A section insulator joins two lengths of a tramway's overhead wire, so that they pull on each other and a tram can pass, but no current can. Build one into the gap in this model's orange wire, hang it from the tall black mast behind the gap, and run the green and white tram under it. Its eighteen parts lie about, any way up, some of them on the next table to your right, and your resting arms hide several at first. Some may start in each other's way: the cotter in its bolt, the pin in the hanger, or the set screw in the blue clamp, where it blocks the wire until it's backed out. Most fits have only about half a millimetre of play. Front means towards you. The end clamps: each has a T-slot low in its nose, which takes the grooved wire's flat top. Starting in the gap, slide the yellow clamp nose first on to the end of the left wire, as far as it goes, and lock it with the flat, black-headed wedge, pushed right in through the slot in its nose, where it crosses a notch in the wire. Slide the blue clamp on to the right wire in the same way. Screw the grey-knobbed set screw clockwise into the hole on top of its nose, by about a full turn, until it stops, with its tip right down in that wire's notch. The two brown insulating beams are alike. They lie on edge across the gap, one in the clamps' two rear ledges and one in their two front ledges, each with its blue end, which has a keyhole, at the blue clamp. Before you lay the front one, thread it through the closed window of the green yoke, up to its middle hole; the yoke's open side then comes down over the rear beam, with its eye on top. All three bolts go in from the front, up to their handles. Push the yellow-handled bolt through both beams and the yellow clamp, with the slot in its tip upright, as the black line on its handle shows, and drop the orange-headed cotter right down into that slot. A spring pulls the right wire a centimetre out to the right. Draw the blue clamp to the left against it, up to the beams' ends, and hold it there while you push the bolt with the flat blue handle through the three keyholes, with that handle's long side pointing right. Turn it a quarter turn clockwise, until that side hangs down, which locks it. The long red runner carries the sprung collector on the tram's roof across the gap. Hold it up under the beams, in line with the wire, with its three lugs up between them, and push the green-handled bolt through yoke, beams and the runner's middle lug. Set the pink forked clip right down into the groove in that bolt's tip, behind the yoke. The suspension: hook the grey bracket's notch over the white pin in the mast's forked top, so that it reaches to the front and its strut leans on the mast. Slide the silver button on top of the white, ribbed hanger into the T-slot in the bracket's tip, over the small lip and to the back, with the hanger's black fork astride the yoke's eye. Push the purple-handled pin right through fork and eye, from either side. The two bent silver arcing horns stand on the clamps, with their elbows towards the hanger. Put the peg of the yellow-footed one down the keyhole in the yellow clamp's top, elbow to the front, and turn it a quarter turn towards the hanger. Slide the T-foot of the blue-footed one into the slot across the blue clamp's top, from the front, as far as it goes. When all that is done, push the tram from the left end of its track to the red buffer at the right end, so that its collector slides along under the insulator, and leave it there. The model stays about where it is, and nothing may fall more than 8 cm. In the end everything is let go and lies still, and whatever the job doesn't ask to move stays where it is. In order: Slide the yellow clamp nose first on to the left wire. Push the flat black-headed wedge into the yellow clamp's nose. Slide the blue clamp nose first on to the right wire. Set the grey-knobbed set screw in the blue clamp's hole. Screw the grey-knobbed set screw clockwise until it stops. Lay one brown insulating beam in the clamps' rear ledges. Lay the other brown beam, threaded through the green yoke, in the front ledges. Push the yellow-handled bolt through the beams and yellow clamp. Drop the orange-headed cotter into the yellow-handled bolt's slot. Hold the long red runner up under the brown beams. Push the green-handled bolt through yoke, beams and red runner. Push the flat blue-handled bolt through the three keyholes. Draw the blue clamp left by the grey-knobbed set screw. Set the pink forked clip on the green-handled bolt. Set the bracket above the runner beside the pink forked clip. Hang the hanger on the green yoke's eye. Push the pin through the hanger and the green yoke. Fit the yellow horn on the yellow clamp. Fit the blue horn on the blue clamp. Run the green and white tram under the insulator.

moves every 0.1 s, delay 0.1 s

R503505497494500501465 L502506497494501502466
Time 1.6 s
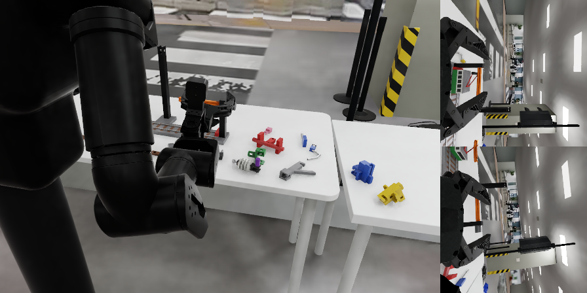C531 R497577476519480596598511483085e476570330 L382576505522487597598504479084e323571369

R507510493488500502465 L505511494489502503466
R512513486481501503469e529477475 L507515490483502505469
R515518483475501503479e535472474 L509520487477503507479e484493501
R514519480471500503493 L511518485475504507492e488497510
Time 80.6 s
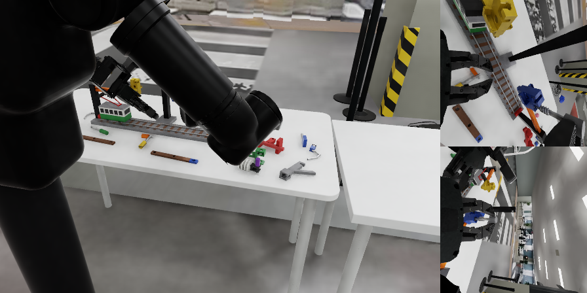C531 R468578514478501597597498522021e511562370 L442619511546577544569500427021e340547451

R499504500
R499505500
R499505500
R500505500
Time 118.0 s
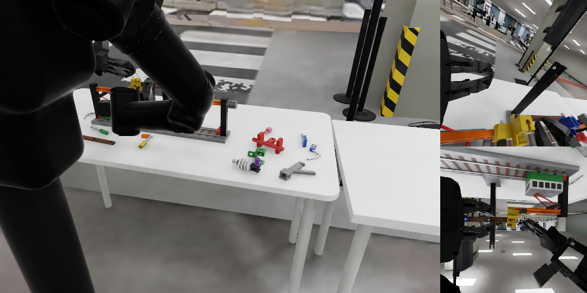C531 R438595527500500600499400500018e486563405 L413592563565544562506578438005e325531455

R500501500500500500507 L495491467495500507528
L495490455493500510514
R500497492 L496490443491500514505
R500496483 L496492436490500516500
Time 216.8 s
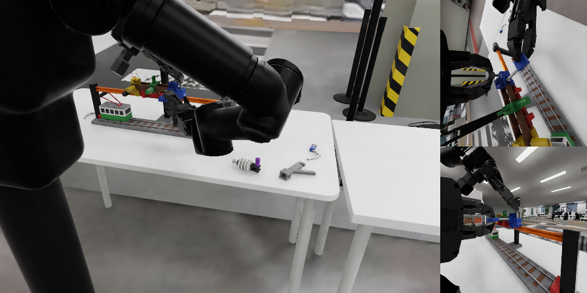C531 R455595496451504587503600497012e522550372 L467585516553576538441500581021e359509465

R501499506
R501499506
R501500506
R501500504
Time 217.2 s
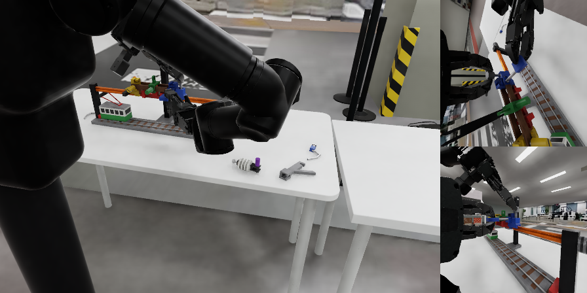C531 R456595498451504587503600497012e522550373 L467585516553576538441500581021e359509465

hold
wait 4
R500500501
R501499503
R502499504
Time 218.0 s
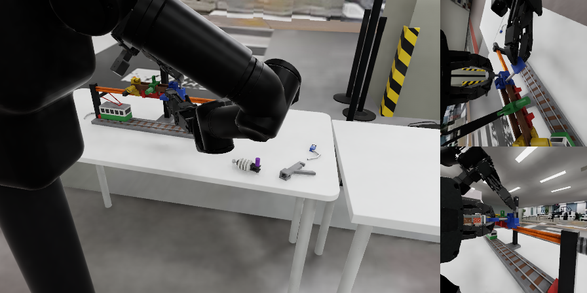C531 R456595499451504587503600497012e522550374 L467585516553576538441500581021e359509465

R502500505
R501500504
R501500503
R501500502
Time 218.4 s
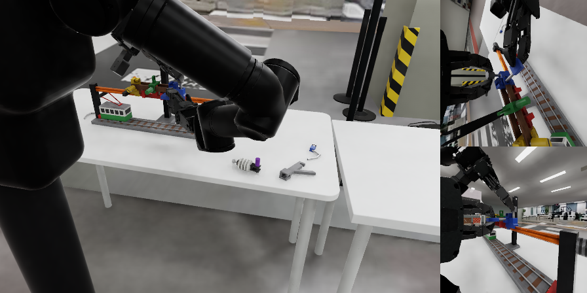C531 R457595500451504587503600497012e521550375 L467585516553576538441500581021e359509465

hold
hold
hold
R500500503
R501500505
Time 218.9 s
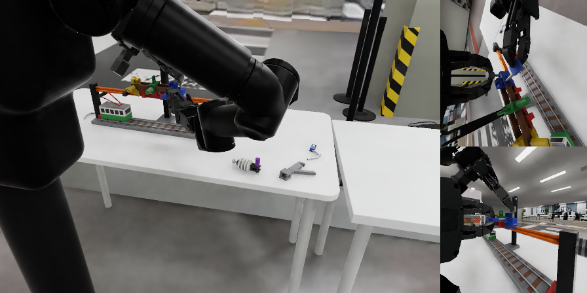C531 R457595501451504587503600497012e521550375 L467585516553576538441500581021e359509465

R502499507
R502499507
R501500505
R501500505
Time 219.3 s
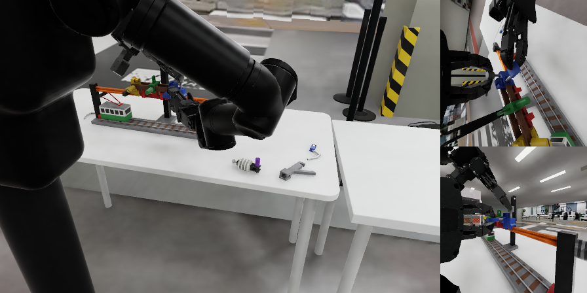C531 R457594503451504587503600497012e521551377 L467585516553576538441500581021e359509465

R501500506
R501500504
R501500503
R501500504
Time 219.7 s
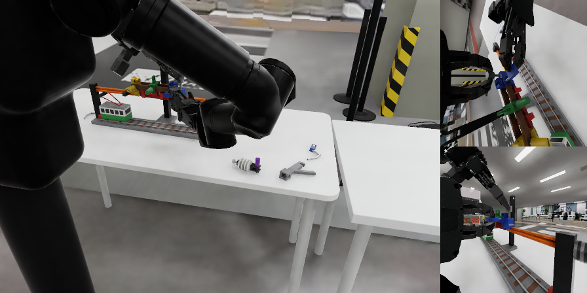C531 R458595505451504587503600497012e520551378 L467585516553576538441500581021e359509465

R500500503
hold
hold
hold
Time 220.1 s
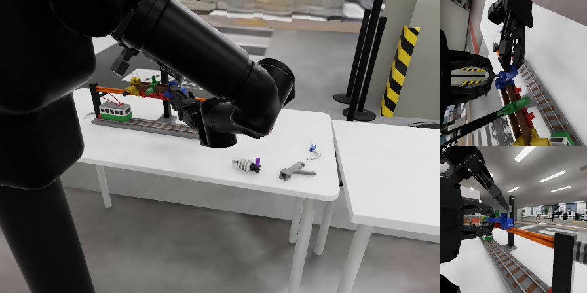C531 R458594506451504587503600497012e520551379 L467585516553576538441500581021e359509465

R500499501
R501499503
R501499505
R501499505
R501499504
R501499504
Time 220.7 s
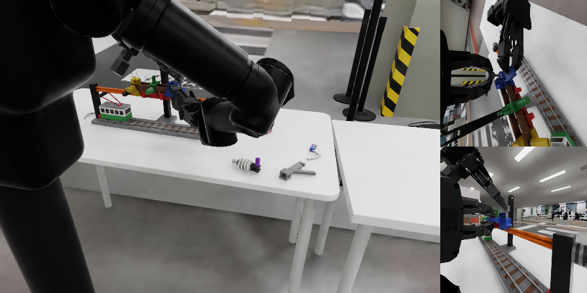C531 R459594508451504587503600497012e519551380 L467585516553576538441500581021e359509465

R500499503
hold
hold
hold
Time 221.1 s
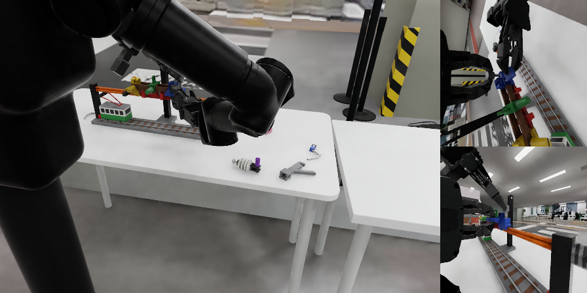C531 R459594508451504587503600497012e519552380 L467585516553576538441500581021e359509465

R500499501
R500499500
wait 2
R500499500500500501514
R500500500500500501513
R500500500500500500510
R500500499500500500505
hold
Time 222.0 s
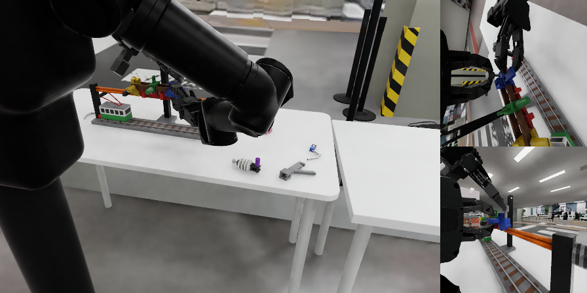C531 R459594508451504587502600497022e519552380 L467585516553576538441500581021e359509465

hold
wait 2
R504501492
R508500484500500498500
R507501486500502490523
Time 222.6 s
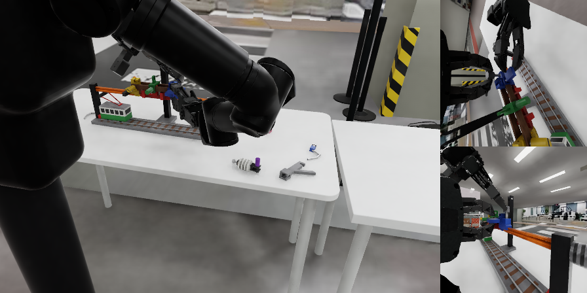C531 R461594505451504587504600497023e521550378 L467585516553576538441500581021e359509465

R502499490500504484523
R495497493500506477517
R492499495500507471508
R489497497500507469500
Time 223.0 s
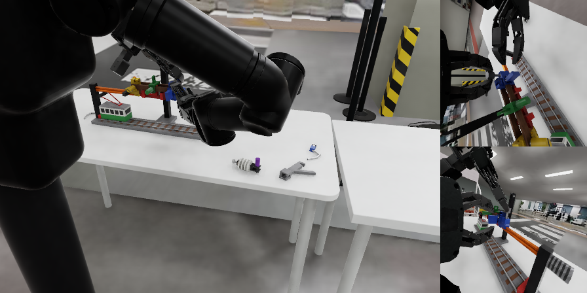C531 R462595503464520591538592495044e523549375 L467585516553576538441500581021e359509465

R490497498500508468500
R489495499501508468500e487514510
R490498498501508468500e485515513
R491499499500508469500
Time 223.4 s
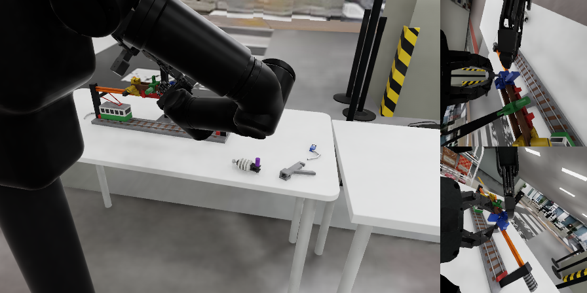C531 R460594503491531595577562487045e519552379 L467585516553576538441500581021e359509465

R491500499500507468500
R492498500500507468500
R492500500500507470500
R492498502501506475500
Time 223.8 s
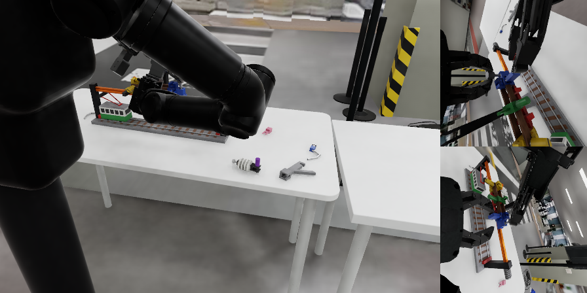C531 R458593502517529594595520477045e512556387 L467585516553576538441500581021e359509465

R494500502500505480500
R498501504500503487500e487507507
R500501507500501493500e491506502
R502502505
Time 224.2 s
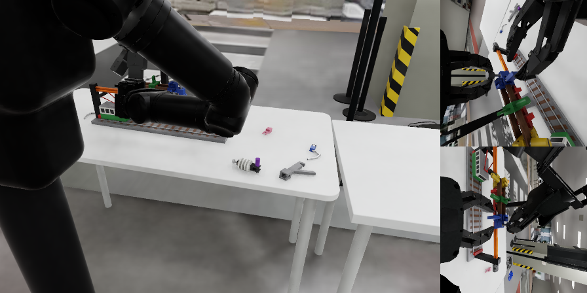C531 R457594504527525593596500472045e507559393 L467585516553576538441500581021e359509465

R500500502
hold
hold
R497503503500500500484
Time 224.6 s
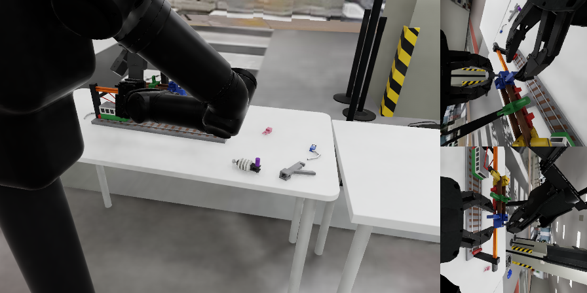C531 R457594504528525593596500472045e505559393 L467585516553576538441500581021e359509465

R495505505500500500484
R495505505500500501488
R496504504500500501494
R498503504
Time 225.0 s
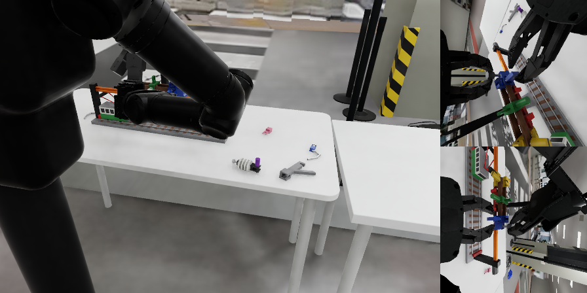C531 R456595506527525593596500472031e504560394 L467585516553576538441500581021e359509465

R499503506
R500503507
R500501505
R501499502500501500478
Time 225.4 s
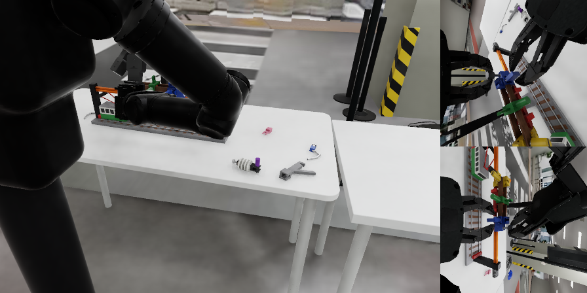C531 R456597508527525593596500472030e502561395 L467585516553576538441500581021e359509465

R500499501500501500478
R500499501500500500484
R500500501500500500494
Re498503497
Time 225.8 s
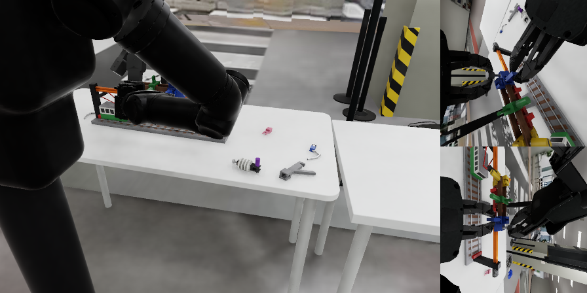C531 R456596508528525593596500471012e502561395 L467585516553576538441500581021e359509465

hold
hold
hold
hold
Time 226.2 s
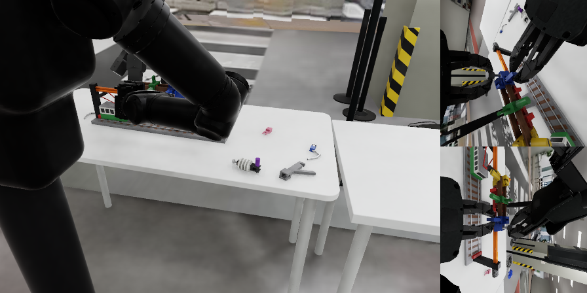C531 R456597508528525593596500471012e502561394 L467585516552576538441500581021e359509465

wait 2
L500500501
R500500500
R501500500 L501500501
L501500500
R501500500500500500512 L501500500500500500514
R501500500500500500512 L501500500500500500511
R501500500500500500509 L501500500500500500508
R501501499500500500505 L502500500
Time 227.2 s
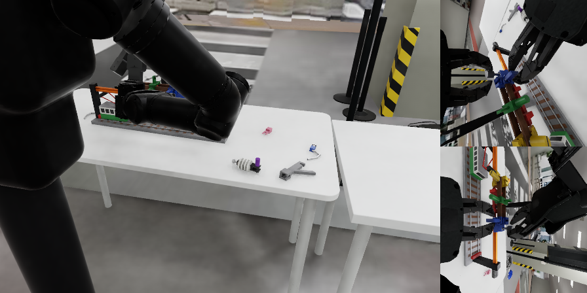C531 R456596508528525593596500471022e502561394 L467585517552576538441500580031e360509465

L503500499
L502499499
hold
hold
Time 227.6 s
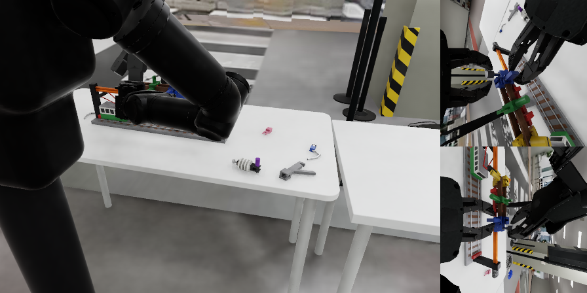C531 R456597508528525593596500471023e502562394 L467585517552577538441500581031e359508465

R498498494 L498495497
R496496488 L495491495
R495497486 L494489495
R495498487 L495490495
R496499490 L496491496
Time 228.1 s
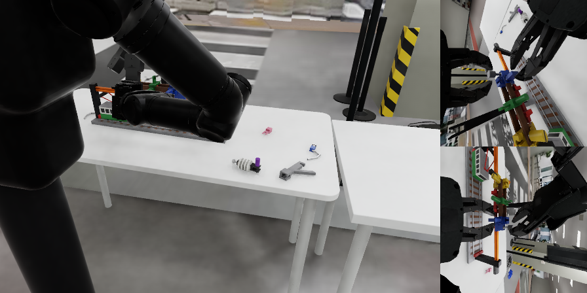C531 R455595503528525593596500471023e503562392 L465582515552576538441500581031e357507465

R497499491 L497493497
R498500494e498505492 L498495498
R498500494e497506491 L498495497
R498500493 L497494497
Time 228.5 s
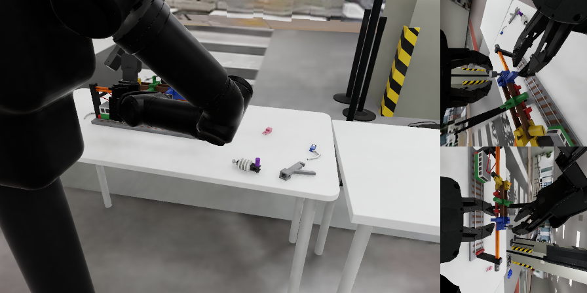C531 R454594501528525593596500471023e503562390 L464580514552576538441500581031e354506465

R497498493 L497493498
R499499495 L498496498
R499500498 L499498499
hold
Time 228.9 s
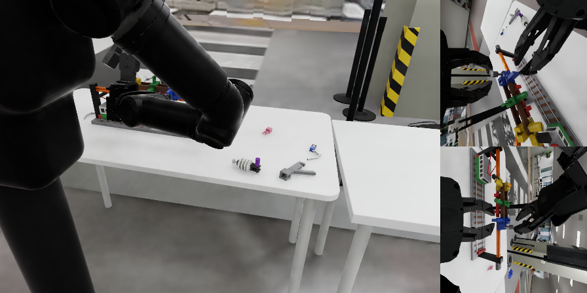C531 R453594499528525593596501471023e504563388 L463579513552576538441500581031e352506465

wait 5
R509502495498499500510 L498498499498497496500
R519503491497498499510 L495496499496495491500
R534507487494497499508 L489498498492491484500
R542511483492497499500 L487498496489488480500
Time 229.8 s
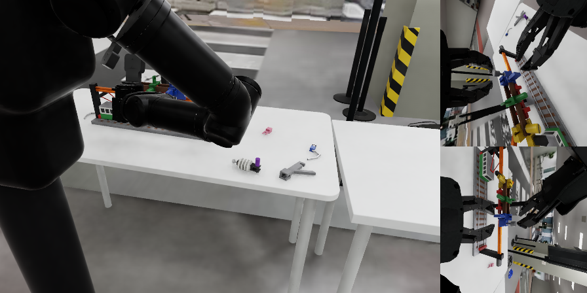C531 R460596495525530592597498474032e511558384 L461576514559571538436513575031e344511464

R554515482490498499500e536472471 L484500494488486476500
R557520482488497499500 L484500493487484473500
R563520485488499499500 L481504492485484472500
R563521487489500500500 L482504491485484472500
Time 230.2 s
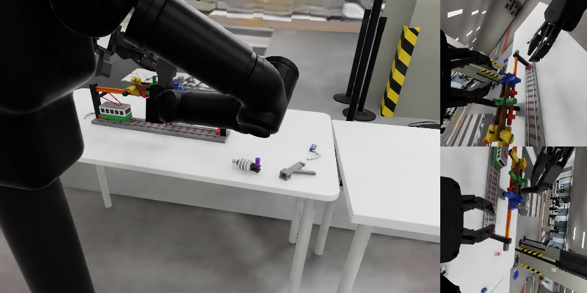C531 R483605488522545586597493478033e524546374 L454575513574553542433551554031e327524458

R564521492489502500500 L481505493486483472500
R566523494489504500500 L481507493486484472500
R566520502490506501500 L480510493485484473500
R567520507491508501500 L480510495485483473500
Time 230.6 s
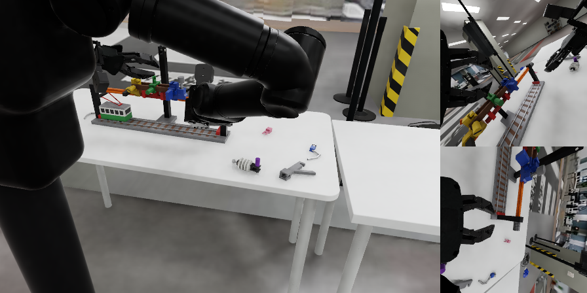C531 R509616484525560576597491476033e530537371 L445575512580529553452584526031e316539446

R565518518493511502500e497506509 L481511494485483472500
R564519524493513504500e491514518 L479512494486483472500
R554516532496515506500 L480514494486484473500
R549512538498517505500 L480515495485484473500
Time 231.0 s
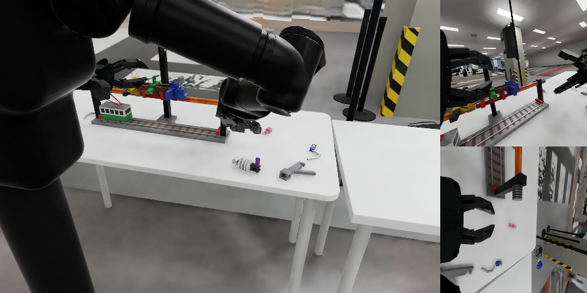C531 R534625492534569564591493460033e528540377 L437578511573509568488599499031e314552434

R532508540501514505500 L479516496486483473500
R522505538502512505500 L479517496486483472500
R511504528502509504500 L479520496485483472500
R504502522502506502500 L477521498486482473500
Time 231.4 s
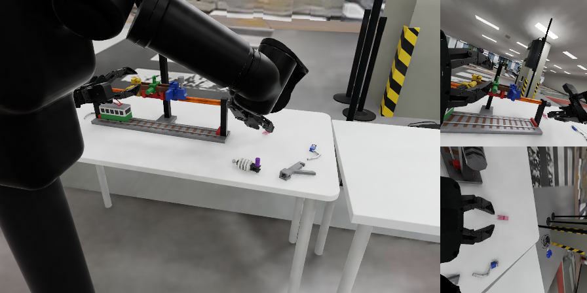C531 R543628506540571559584499445033e521545390 L429584510556498583532593481031e319564421

R501501511501503501500 L479521498487483475500
R500499505 L479523498487485476500e515517472
R501499501 L482520498489487480500e512512478
R500498502 L485517498491489484500
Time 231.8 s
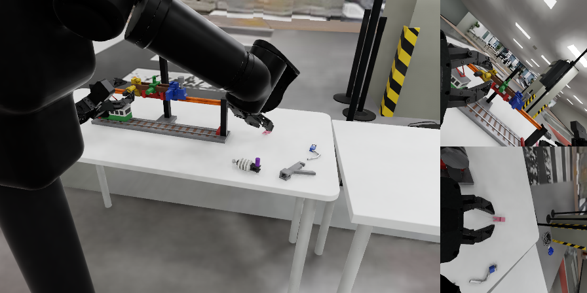C531 R543629509541571558582499443033e518547394 L421591509535497594566571477031e325572409

R500498502 L490513498494492488500
R500498502 L492512499496495492500
L496508500497497496500
L498504500
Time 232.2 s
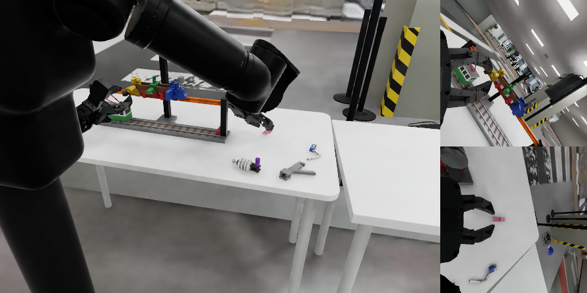C531 R543628509541570558582500443033e518547394 L418595509528499596577560478031e328574405

hold
L499502499
L500502499
L500502499
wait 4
R502507504500502500500 L501500506500500498500
R504513509499503501500 L503499512499501496500
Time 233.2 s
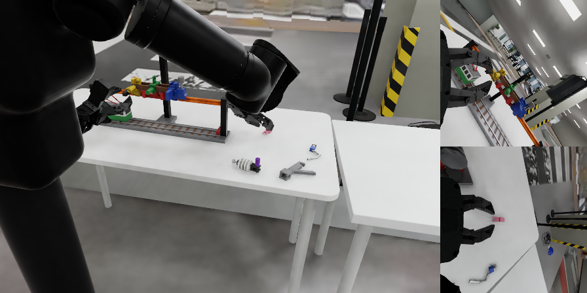C531 R543629510541570558581500442033e517547395 L419596509527500596578559478031e329574405

R506515510 L504497517499501497500
R510513509499502499500 L503496518500500497500
R509512507 L504496516
R506510507 L504498515
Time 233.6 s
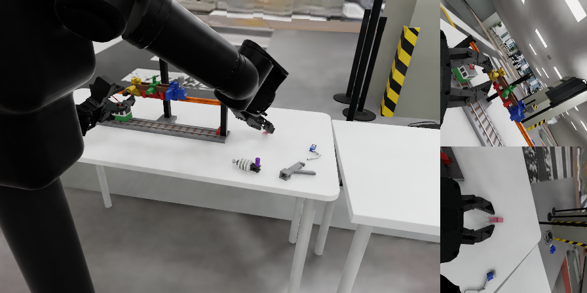C531 R545635514542571556580500440033e512548401 L420595515528500596580556477031e331575407

R506505503500500499466 L504498513
R504501499500500499466 L503498511
R502493499499500500475 L501498507500500500478
R501486499499500500483 L500497503500500500478
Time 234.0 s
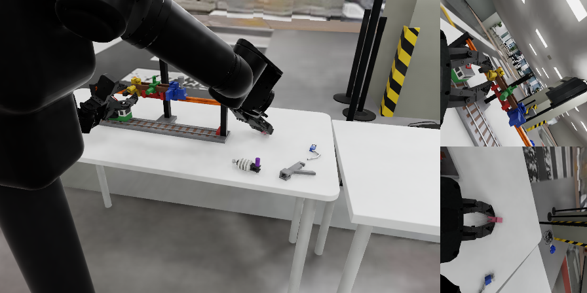C531 R546636515542572556580500440017e511548403 L421595519527500596580556477027e333574410

R502478501500500499483 L500498502502500505483
R501475501501500499483 L501497501504500511492
R500479501 L501498501505500517495
R500485500 L501498501506501520495
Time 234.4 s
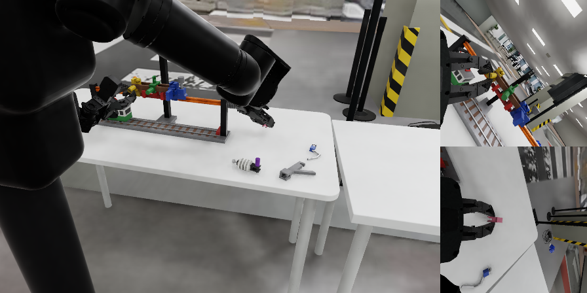C531 R547626515542571556580500440017e514546401 L421595519527500596571568480015e333574412

R500493499 L502498501506501521495
R501497499 L502498501506501522504
L502498500506501523500e500492521
L502499500506501523500e501491522
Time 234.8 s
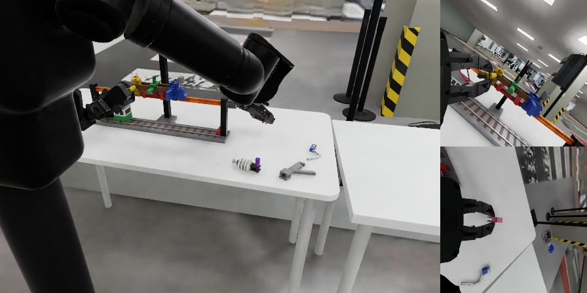C531 R546625515542571556580500440017e515545401 L421595519527500596545588487015e333572417

R502500499 L503499500507501523500
R502500499 L503499500507501522500
L503500500506501521500
L503500500505501519500
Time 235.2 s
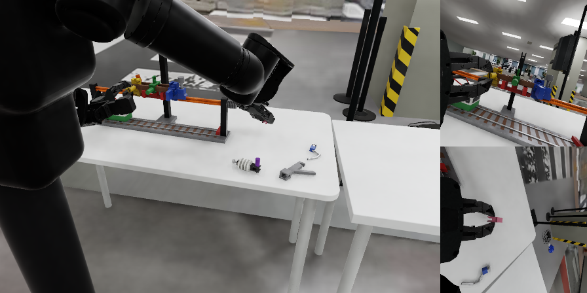C531 R546625515542571556580500440017e515545401 L420595519527500596514599496015e335569424

L503500500504501514500
L503501500503501510500
L503501500501501505500
L503501500
